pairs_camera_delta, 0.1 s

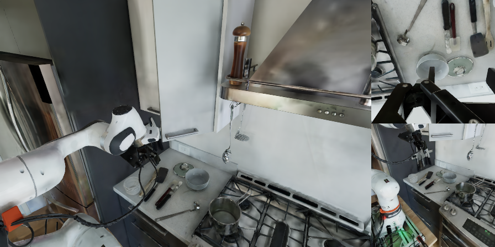R -165 182 888, 17 68 71, -75 -38 54, 70. Camera 988, 0 -90 -44

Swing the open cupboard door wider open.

position x=-30 y=-57 z=-9 rotation rx=+10.7 ry=+0.3 rz=-10.9 grip=+1
